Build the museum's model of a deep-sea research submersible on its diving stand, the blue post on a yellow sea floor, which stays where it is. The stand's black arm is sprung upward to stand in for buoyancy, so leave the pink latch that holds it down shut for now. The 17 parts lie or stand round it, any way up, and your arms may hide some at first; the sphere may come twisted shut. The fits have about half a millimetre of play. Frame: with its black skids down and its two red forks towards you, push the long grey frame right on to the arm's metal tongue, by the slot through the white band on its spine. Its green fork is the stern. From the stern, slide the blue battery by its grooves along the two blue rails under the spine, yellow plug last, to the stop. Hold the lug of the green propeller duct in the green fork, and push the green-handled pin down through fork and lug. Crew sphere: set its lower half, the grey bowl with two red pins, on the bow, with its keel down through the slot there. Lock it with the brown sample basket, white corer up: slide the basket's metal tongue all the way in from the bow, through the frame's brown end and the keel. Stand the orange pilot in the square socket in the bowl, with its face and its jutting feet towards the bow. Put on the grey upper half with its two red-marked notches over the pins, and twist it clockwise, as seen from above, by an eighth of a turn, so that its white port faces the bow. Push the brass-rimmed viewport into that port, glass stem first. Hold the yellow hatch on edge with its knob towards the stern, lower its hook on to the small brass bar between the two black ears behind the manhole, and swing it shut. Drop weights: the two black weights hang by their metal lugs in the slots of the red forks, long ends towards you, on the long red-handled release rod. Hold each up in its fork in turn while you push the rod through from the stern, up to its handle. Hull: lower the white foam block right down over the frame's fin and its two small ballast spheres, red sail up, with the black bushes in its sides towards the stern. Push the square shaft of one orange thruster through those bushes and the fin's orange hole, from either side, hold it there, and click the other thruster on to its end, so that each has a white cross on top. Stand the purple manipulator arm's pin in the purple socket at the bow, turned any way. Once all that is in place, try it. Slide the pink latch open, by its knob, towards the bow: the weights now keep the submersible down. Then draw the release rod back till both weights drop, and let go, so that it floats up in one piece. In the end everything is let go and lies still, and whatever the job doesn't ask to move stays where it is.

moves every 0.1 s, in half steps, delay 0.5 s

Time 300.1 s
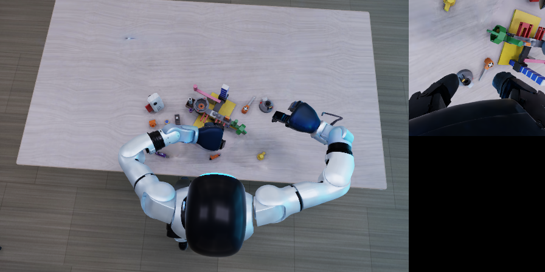C577 R566700311468592521410463525043e586662260 L509725301515590542586510449022e447682281

L494526460473532520500
L494526468471528522500
L496522472469526522500
L497520480467522526500
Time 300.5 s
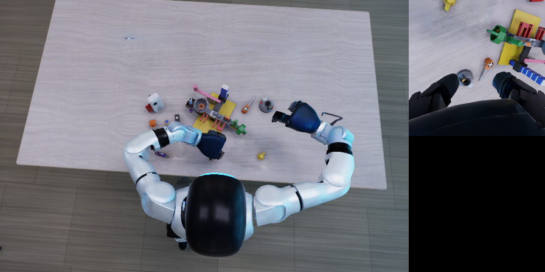C577 R566700311468592521410463525043e586662260 L509729293516595529571510430022e452681284

L497518486468520528500
L496518492477512521500
L490522499487504515500
L492520498490500509500
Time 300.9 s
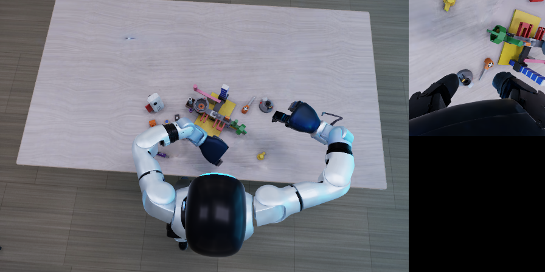C577 R566700311468592521410463525043e586662260 L509732287509599511554504416022e460680287

L500518498492502506500
L500516500494500506500
L498510502496500506500
L498506502
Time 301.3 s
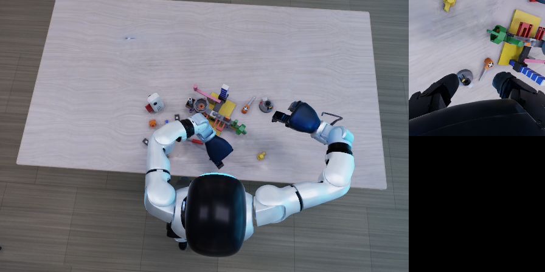C577 R566700311468592521410463525043e586662260 L510735285497600497545498411022e471680289

hold
hold
hold
hold
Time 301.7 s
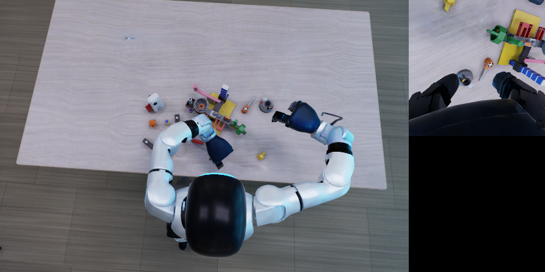C577 R566700311468592521410463525043e586662260 L510737285495600493544496410022e475681289

hold
hold
L498510498
L498518498500498500500
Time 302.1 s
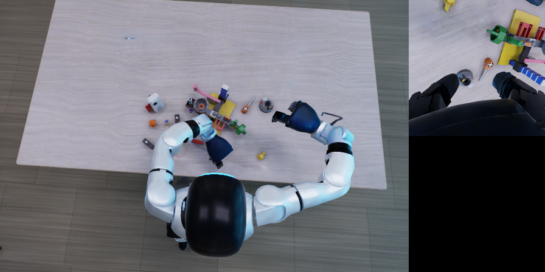C577 R566700311468592521410463525043e586662260 L510738285494600493544497410022e476681289

L496522496
L496516498
L496514498
L498516498
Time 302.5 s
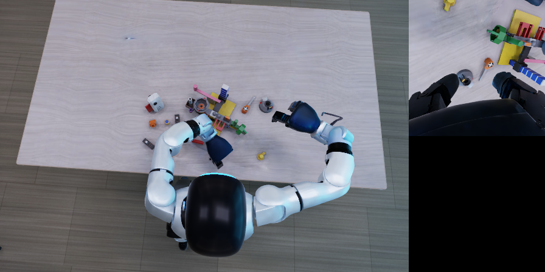C577 R566700311468592521410463525043e586662260 L510738285493599493544496410022e476681289

L498518498
L496518498
L496518498
L496512498
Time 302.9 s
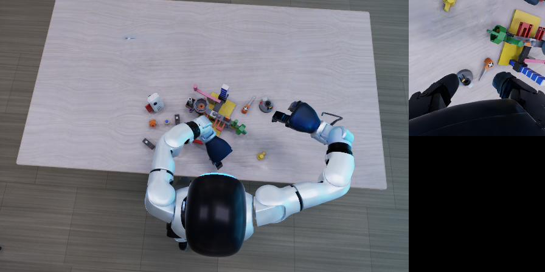C577 R566700311468592521410463525043e586662260 L509741284493600493545497411022e477683288

L496508500
L498504498
L498504498
L498504498
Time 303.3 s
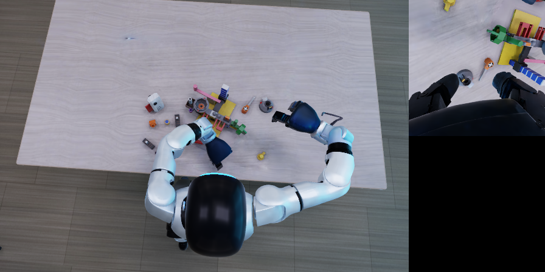C577 R566700311468592521410463525044e586662260 L509743284494600493545496411022e478684287

L498504498
L498504498
L498502496
L498502496
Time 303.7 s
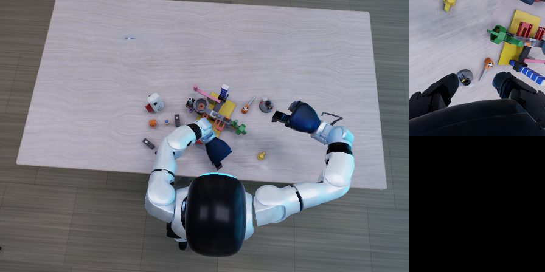C577 R566700311468592521410463525044e586662260 L509744284494600493545496411022e478684287

L498504498
hold
hold
L498502496
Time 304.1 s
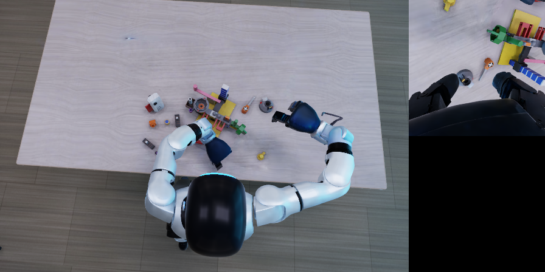C577 R566700311468592521410463525044e586662260 L509744284494600493545496411022e478684287

L498502496
hold
hold
hold
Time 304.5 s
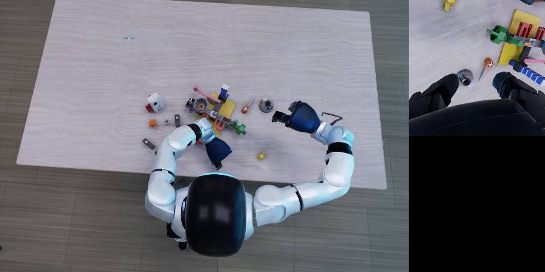C577 R566700311468592521410463525044e586662260 L509744284494600493545496411022e478684287

L498502498
L498502498498498498500
L498502498498498498476
L498502498498498500476
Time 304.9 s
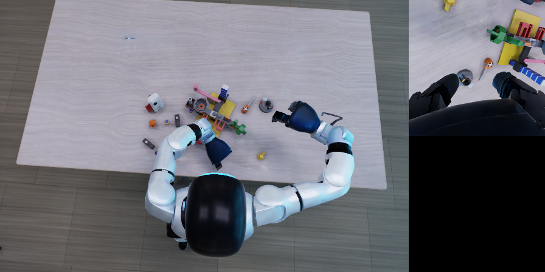C577 R566700311468592521410463525044e586662260 L509744284493600493545497411022e478684287

L498502498498498500484
L498502498500500500486
L500502498500500500486
L498502498500500500486
hold
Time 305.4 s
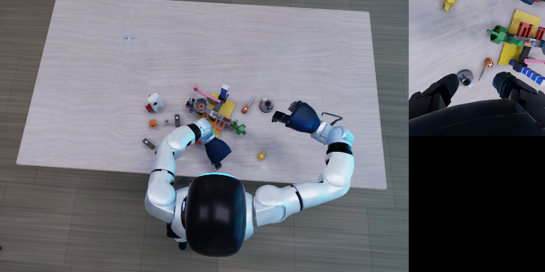C577 R566700311468592521410463525044e586662260 L509744284494600493545496411017e478684287

hold
hold
hold
L500484500
L500468500
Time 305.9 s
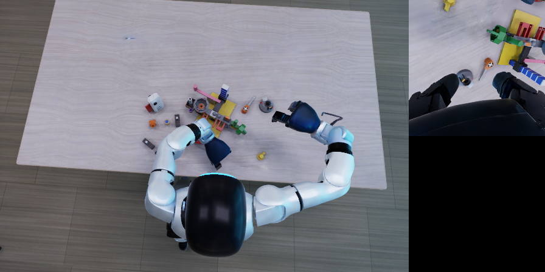C577 R566700311468592521410463525044e586662260 L509744284494600493545496411017e478684287

L502436504502496498490
L508414506504494492490
L509398516511486485490
L515390521519480481490
L520390527523476477490
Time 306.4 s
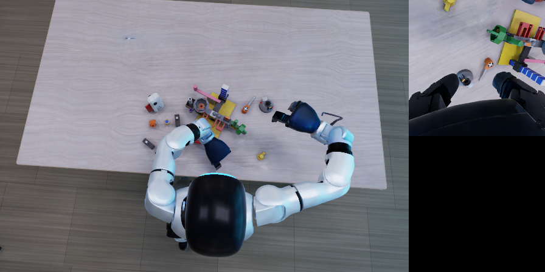C577 R566700311468592521410463525044e586662260 L508743284493600493546497411017e475683288

L522396527525476475490
L520406531527474474490
L518412533526474472490
L518416533527474474490
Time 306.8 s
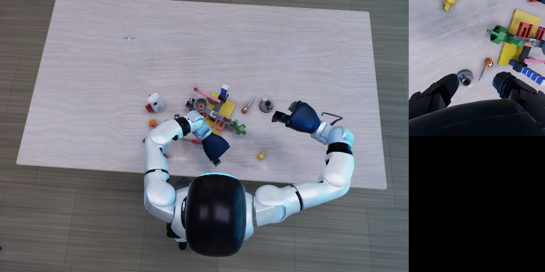C577 R566700311468592521410463525044e586662260 L506729288496600501554503416017e465677290

L518420533527474474490
L514428535527472474490
L514434537529472474490
L512448535529472474490
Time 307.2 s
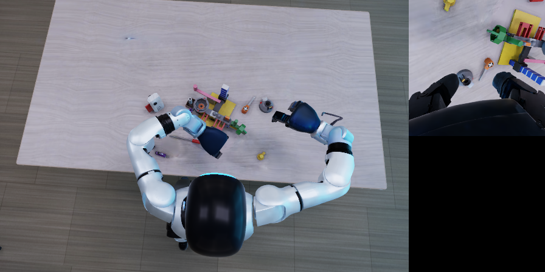C577 R566700311468592521410463525044e586662260 L507714293506599516567508426017e454671288

L512454537529472476490
L510468529521482483490
L509476520515492489490
L505484510508498496490
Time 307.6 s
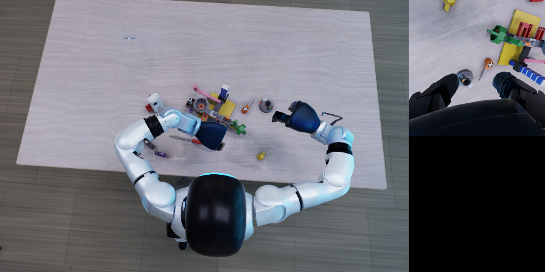C577 R566700311468592521410463525044e586662260 L508704299512594533580510440017e447668285

L502488508506500496490
L502488506
L502488506
L502490506
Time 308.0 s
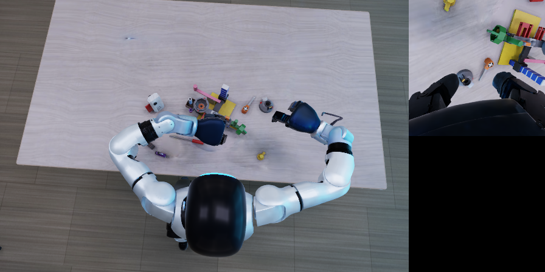C577 R566700311468592521410463525044e586662260 L509700303516588544587509451017e444668283

L502490506
L502490506
L502488506
L502488506
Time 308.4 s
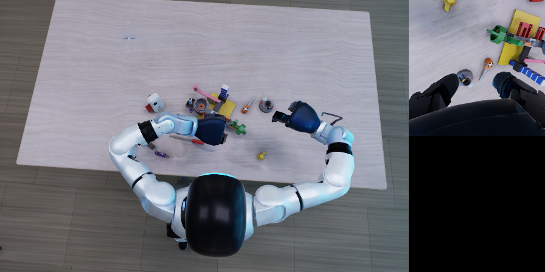C577 R566700311468592521410463525044e585662260 L509700303516588545587509451017e444669283

L502490506
L504490506
L504490506
L502490506
L504490506
L504490506
L504488506
L504488506
L504490506
L504490506
L504488506
L502488506
L504490506
L504490506
R474496501486500501500 L502490506
R450490503472500504500 L502490506
R426482504462500508495 L504490506
R416482503457498511495 L504490506
R414482501455498511492 L504490506
R416484501454498509494 L502490506
R418482503456500509491 L504490506
R418484505454502509493 L504490506
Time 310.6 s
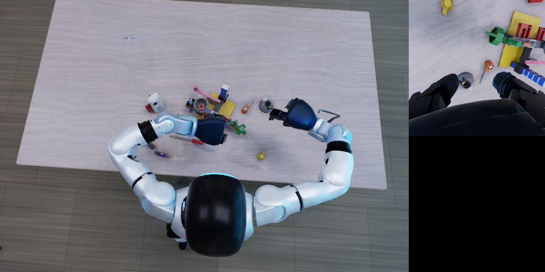C577 R560699313469594511411467531044e585662262 L509700303516588545587509451017e444669283

R418484505454502509491 L504490506
R418482505454502509493 L504488506
R418482505456500507493 L504488506
R426482504458500506495 L502492504
